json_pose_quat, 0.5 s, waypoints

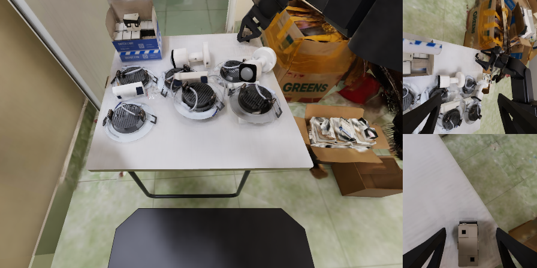R 790 -114 23, 24 44 -86, 88 -48 0, 65. L 673 153 263, 44 -56 -71, 10 -75 65, 74. Base. Camera 217 25 360, 50 0 -87, 0 -100 0
{"right": {"position": [0.790, -0.114, 0.023], "rotation": [0.132, -0.831, -0.492, -0.224], "gripper": 0.065}, "left": {"position": [0.673, 0.153, 0.263], "rotation": [0.331, 0.915, 0.127, 0.194], "gripper": 0.074}, "base": [0.000, 0.000, 0.000]}

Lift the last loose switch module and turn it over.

{"right": {"position": [0.791, -0.115, 0.022], "rotation": [0.129, -0.834, -0.488, -0.224], "gripper": 0.025}, "left": {"rotation": [0.331, 0.914, 0.127, 0.195]}}
